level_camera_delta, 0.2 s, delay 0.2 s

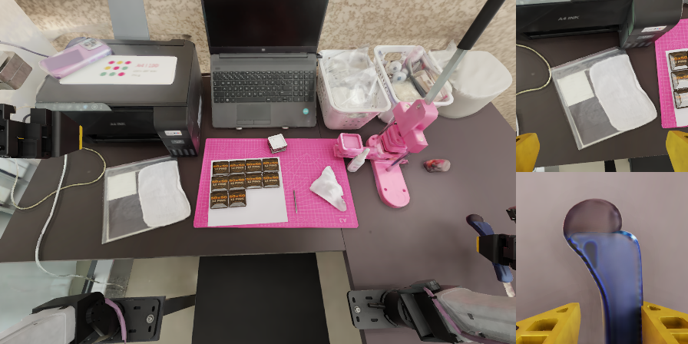R 552 495 82, 3 91 42, 100 0 -8, 36. L -326 260 200, 4 87 50, 100 -2 -4, 86. Camera 562, 1 88 48, 100 -2 0

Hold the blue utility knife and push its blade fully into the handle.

R460454526490508502464 L559506489512512489490
